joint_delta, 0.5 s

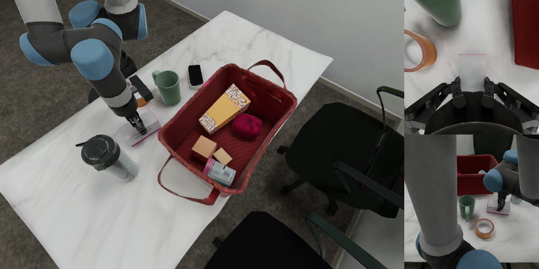R joints -220 -86 136 -142 -88 -120, 391 -140 51, 4 0 -100, 98 -17 4, 51. Camera 770 -222 603, -31 33 -89, 74 67 -1

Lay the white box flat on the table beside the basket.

R500495499501500500522
